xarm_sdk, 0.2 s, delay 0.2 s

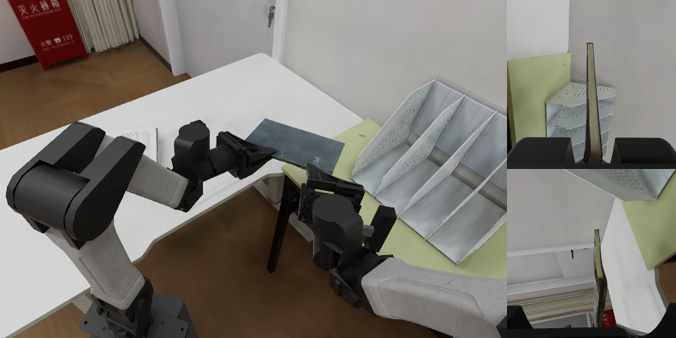R 319 -3 214, 98 11 -18, -18 2 -98, 50. L 380 85 196, 81 -57 -16, 17 -3 98, 7. Camera -119 -4 716, 64 17 -75, 27 -96 2
right.set_servo_cartesian([319.4, -2.6, 213.8, -100.3, 2.4, -83.9])
right.set_gripper_position(576)
left.set_servo_cartesian([380.1, 85.0, 196.3, 99.2, 4.3, 55.6])
left.set_gripper_position(84)

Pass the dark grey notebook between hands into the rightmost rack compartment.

right.set_servo_cartesian([362.1, 6.9, 197.3, -101.3, 2.8, -81.9])
right.set_gripper_position(575)
left.set_servo_cartesian([380.2, 85.1, 194.4, 99.8, 4.5, 55.8])
left.set_gripper_position(0)
